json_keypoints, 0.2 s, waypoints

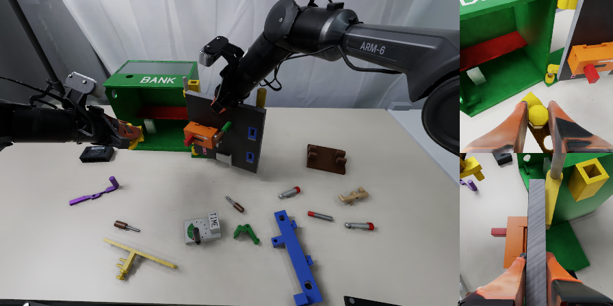R 410 15 222, 27 55 -79, 91 -43 1, 16. L 362 214 189, 67 -45 -59, -56 -83 0, 18. Camera -14 -12 481, 72 0 -70, 0 -100 0
{"right": {"points": [377.7, -50.3, 316.8, 393.6, 22.9, 221.3, 426.1, 7.6, 221.8]}, "left": {"points": [282.2, 268.6, 259.7, 351.7, 198.4, 189.1, 373.0, 229.7, 189.1]}}

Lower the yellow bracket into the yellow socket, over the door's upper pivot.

{"right": {"points": [374.7, -47.6, 311.2, 397.9, 22.1, 215.8, 415.9, 13.6, 216.1]}, "left": {"points": [282.2, 268.6, 259.7, 356.7, 205.8, 188.9, 367.9, 222.3, 189.0]}}
